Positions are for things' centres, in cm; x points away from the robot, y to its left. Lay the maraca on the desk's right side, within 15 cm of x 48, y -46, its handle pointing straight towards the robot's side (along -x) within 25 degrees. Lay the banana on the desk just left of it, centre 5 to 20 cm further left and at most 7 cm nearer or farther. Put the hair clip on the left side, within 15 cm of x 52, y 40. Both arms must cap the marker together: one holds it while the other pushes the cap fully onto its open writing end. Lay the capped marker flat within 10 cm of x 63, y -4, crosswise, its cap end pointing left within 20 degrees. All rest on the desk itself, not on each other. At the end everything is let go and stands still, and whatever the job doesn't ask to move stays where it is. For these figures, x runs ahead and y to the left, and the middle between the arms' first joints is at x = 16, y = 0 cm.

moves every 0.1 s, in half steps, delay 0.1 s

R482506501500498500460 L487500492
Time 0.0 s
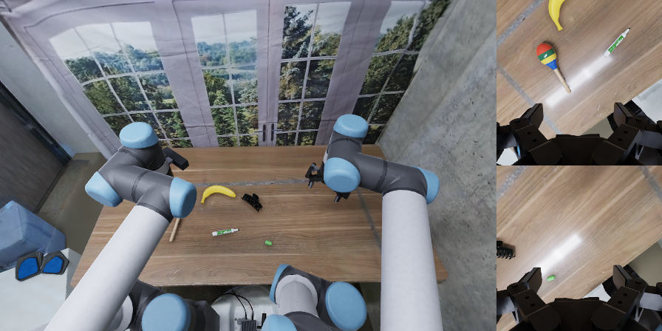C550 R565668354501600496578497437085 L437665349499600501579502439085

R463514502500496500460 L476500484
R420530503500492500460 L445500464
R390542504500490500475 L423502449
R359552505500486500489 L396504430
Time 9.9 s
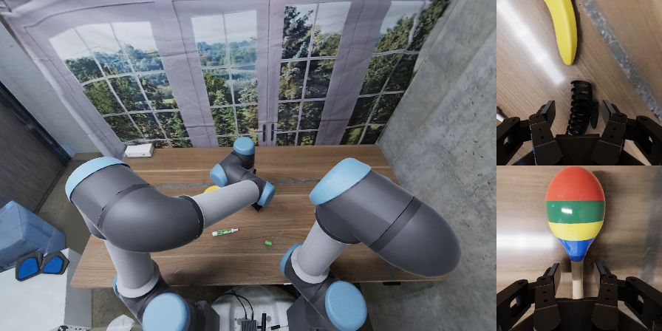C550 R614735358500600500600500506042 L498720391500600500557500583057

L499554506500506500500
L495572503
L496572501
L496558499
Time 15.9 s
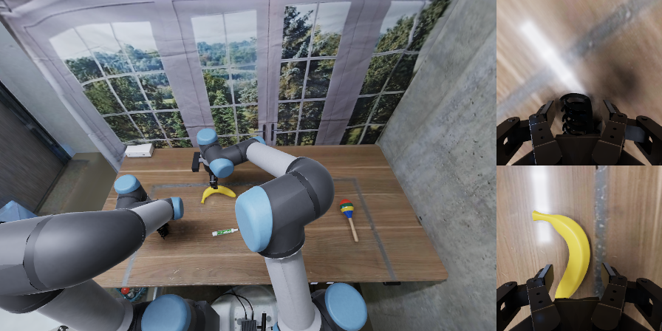C550 R463721404500600500499500600058 L396736362500600499559501581057

R501572506
R501574504
R504562503
R504542501
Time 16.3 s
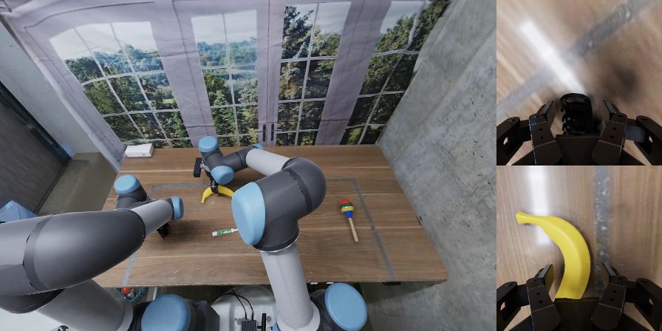C550 R463732405500600500501500600058 L396736362500600499559501581057

R504532501
R504516501
R504510501
R502504500
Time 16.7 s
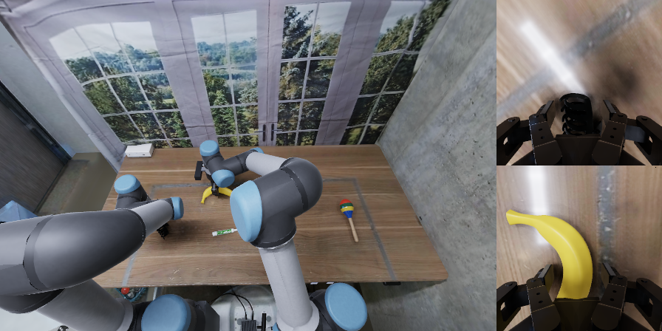C550 R463736405500600500501500600058 L396736362500600499559501581057

R502504500
hold
hold
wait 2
R500500500500500500460
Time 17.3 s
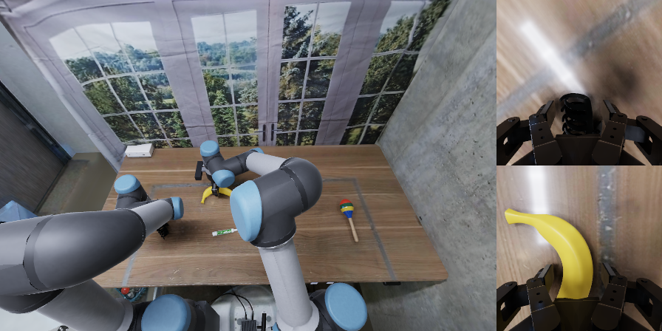C550 R463737405500600500501500600058 L396736362500600499559501581057

R500498502500500500460
R500496502500500500460
R500496500500500500460
R500496500500500500466
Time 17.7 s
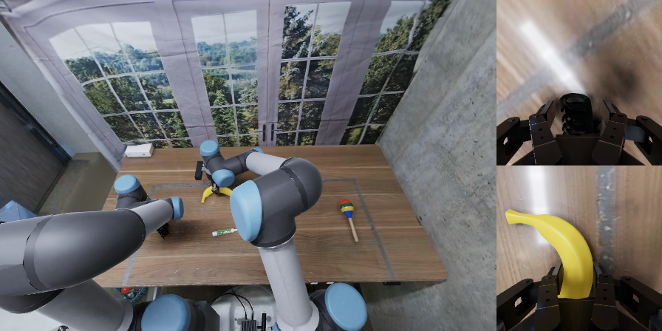C550 R463737405500600500501500600034 L396736362500600499559501581057

R500492500500500500467
R500472500500500500467
R502454500
R530422491
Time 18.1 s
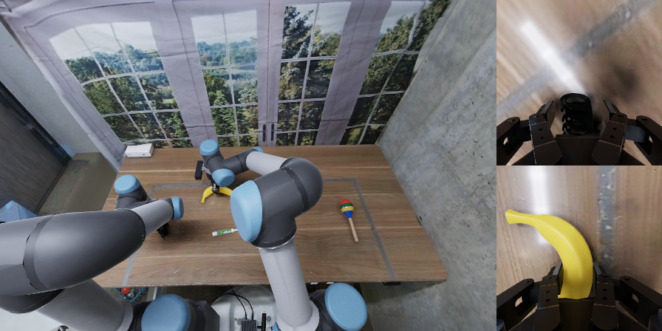C550 R463735405500600499501501600033 L396736362500600499559501581057

R560404482
R605412467 L500482500
R629436459 L502464500
R648466452 L519436497504516503500
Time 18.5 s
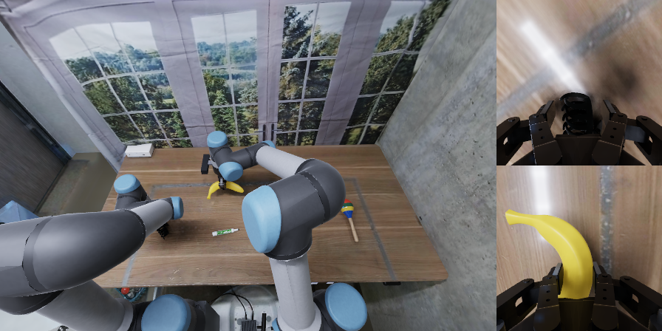C550 R476721400500600499501501600033 L396734362500600499559501581057

R650478452 L537422494507534505500
R652490452 L564432491511560508500
R652490451 L579456487512572510500
R652494451 L590482485516582511483
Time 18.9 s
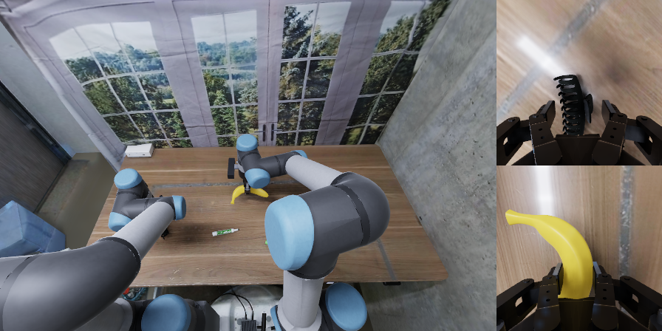C550 R504718391500600499501501600033 L403722361497600504577500564057

R650494450 L592492485519584509483
R650494452 L592502485519584505484
R650494450 L594504483518584503500
R650496450 L592506483518584501500
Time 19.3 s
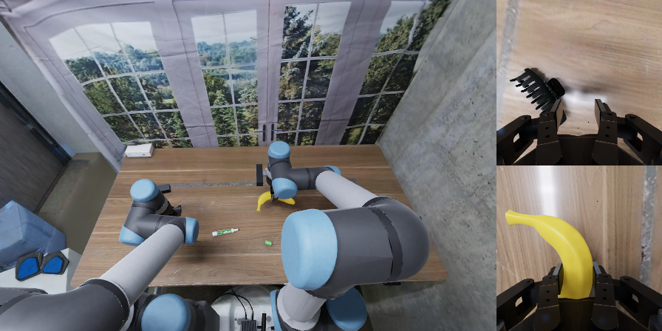C550 R532718382500600499501501600033 L420721358498599517599500516040

R652498451 L594506483518584499500
R650504450 L594506483519584495500
R650512450 L596506484519584493500
R639538454 L594506483518584491500
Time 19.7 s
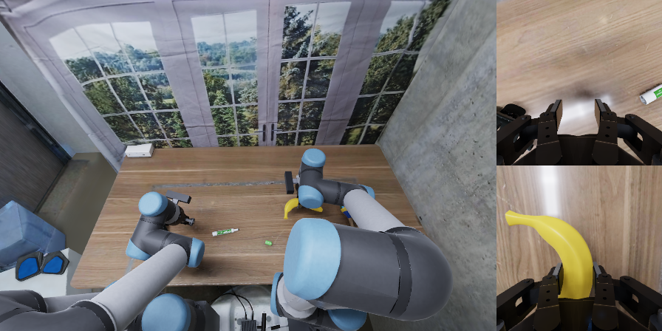C550 R560719373500600499501501600033 L437722355511596527593499463040

R631558459 L594506481516584489500
R584572473 L595506479513584486500
R545570485 L595508479513584486500
R509554495 L586508480509578485500
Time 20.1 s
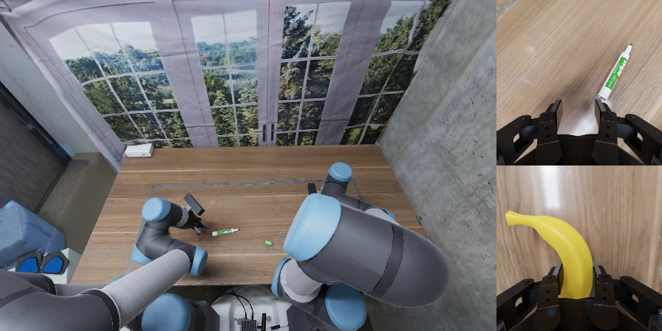C550 R580729366500600500501500600033 L455723352533591524561499420040

R505536497 L582508481509574485500
R498518500500500500525 L561504486504554488500
R500510500500500500525 L542504491503538492500
R498502500500500500525 L519500497501516496500
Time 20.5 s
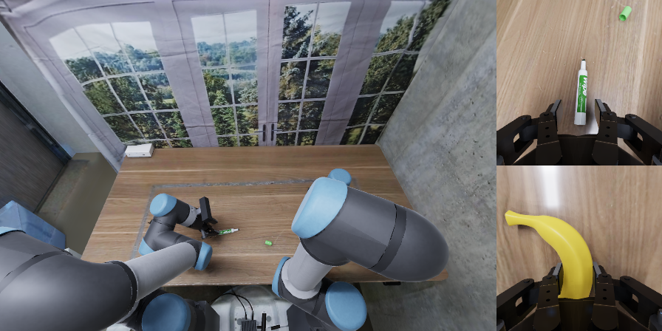C550 R581736366500600500501500600037 L468724349548587511523500403040

R500500500500500500517 L509500497500506498500
R498500500500500500505
hold
hold
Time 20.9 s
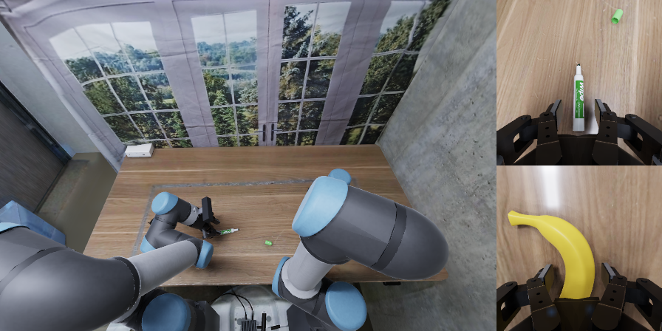C550 R581736366500600499502501600058 L469724349549586509518500402040

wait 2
L500516500
L500532500
L500548500
L500554500
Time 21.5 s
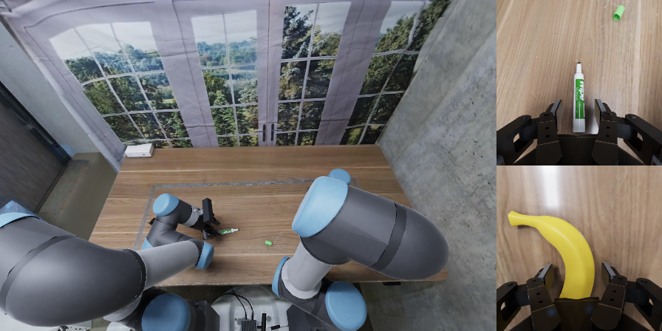C550 R581736366500600500502500600058 L470727349550586509518500402040

L500546498
L498536498
L498518498
L498510498
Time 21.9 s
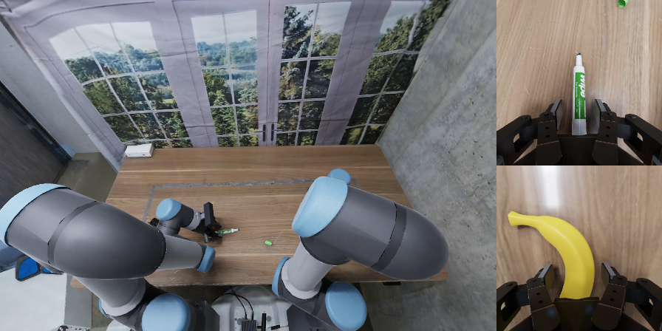C550 R581736366500600500502500600058 L470735349550586509518500402040

hold
hold
R500482500 L500500500500502500460
R500464500 L500500500500502500460
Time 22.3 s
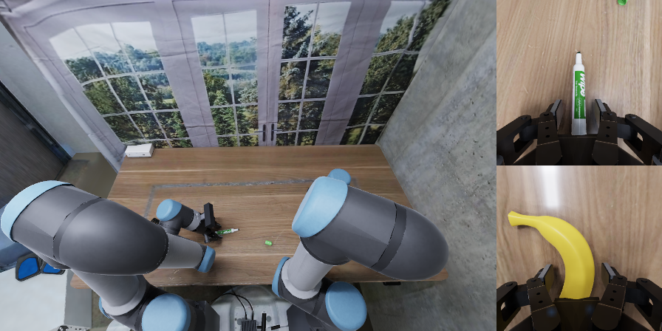C550 R581736366500600500502500600058 L470735349550586509518500402039

R472438485502504502500 L500498500500500500461
R444424472501508504500 L500498500500498500476
R402438453501514508500 L500494500500500500484
R382462444500518510500 L500494500500502500484
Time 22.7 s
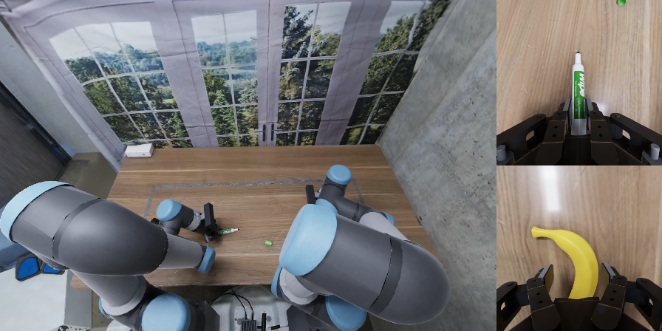C550 R574725362498600500505500600058 L470735349549586509518500402016

R367490435502520512482 L500474500500502500484
R365498433502520512482 L500458502
R365508433502520514484 L502416502502506500490
R365512433502520514500 L504392503502514500490
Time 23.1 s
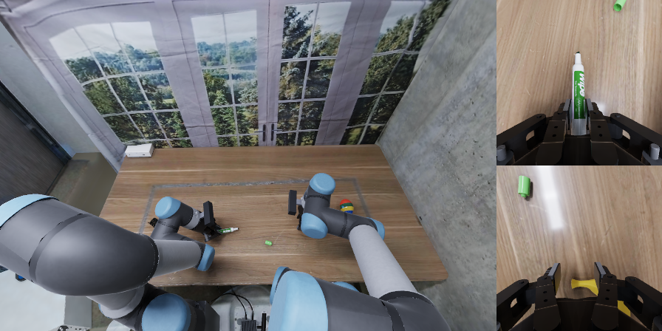C550 R551722351491600502517500599040 L469730348549587508517499402016

R373514436502518512500 L506398503502520500490
R380512439502516511500 L506428503502520498490
R414508457503512509500 L504468501500512498490
R440506470501508506500 L502484502
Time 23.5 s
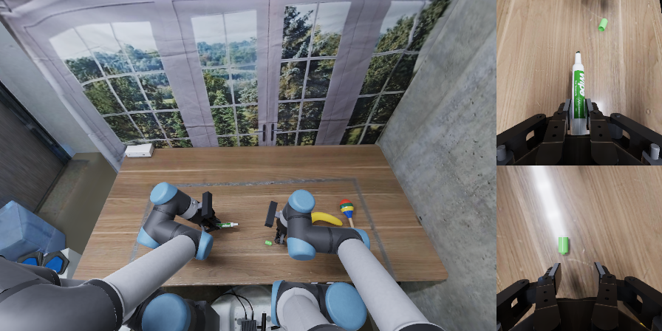C550 R528724340484599505528500596040 L470715348550587503507499400016

R474504487 L500496502
R489502494 L500496502
hold
hold
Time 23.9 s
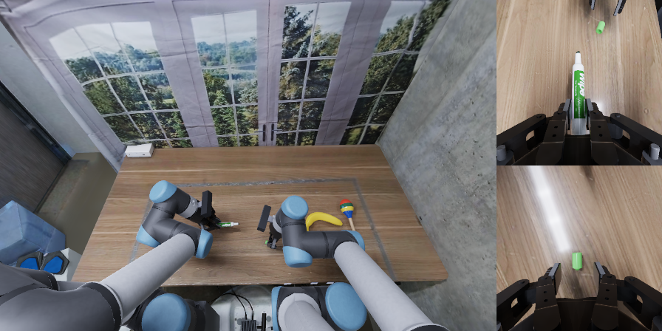C550 R523725337482598506530500595040 L471714348550587502506499400016

hold
R500516500
R500532500
R498548500
R498552500
R500546498
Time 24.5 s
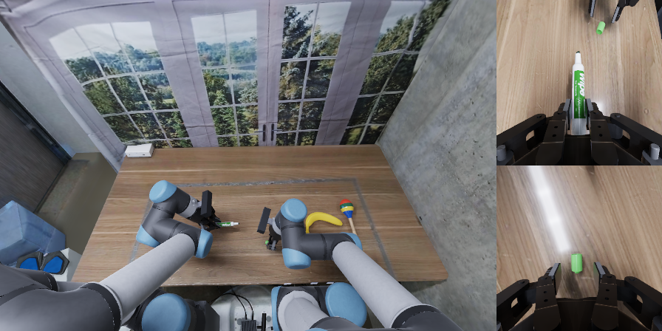C550 R523731337482598506530500595040 L471714348550586502506499400016

R500534498
R500516498
R500508500
hold
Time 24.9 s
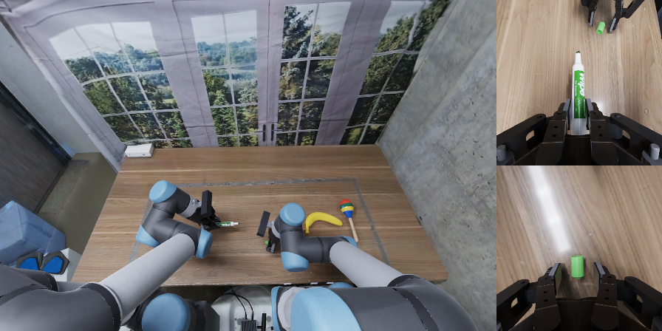C550 R523736337482598506530500595040 L471714348550586502506499400016

hold
hold
hold
R500500500500500500460
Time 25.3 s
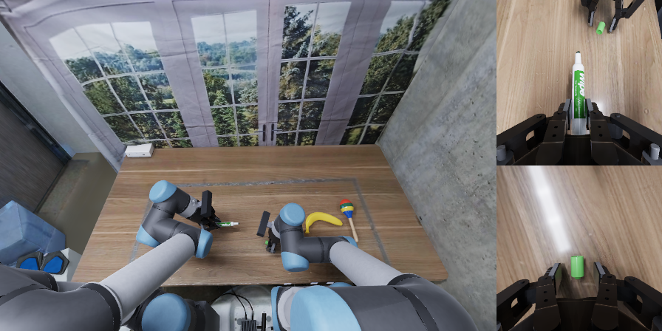C550 R523736337482598506530500595040 L471714348550586502506499400016

R500498500500500500460
R500496500500500500462
R500496500500500500478
R500494502502500500485
